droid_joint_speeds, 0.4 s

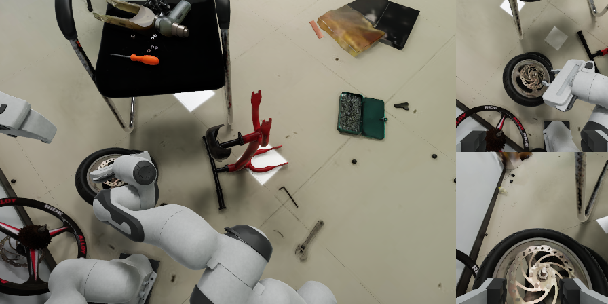R joints 63 34 3 -94 40 172 32, 367 407 296, 19 70 -69, 68 -60 -42, 43. L joints 6 -31 14 -108 7 78 65, 321 476 616, 0 0 -100, 0 -100 0, 78. Camera 150 -68 1166, 37 7 -92, 19 -98 0

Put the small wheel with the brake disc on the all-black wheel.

[0.03, 0.00, -0.03, 0.00, 0.03, -0.01, -0.02, 0.42, 0.00, 0.00, 0.00, 0.00, 0.00, 0.00, 0.00, 0.00]
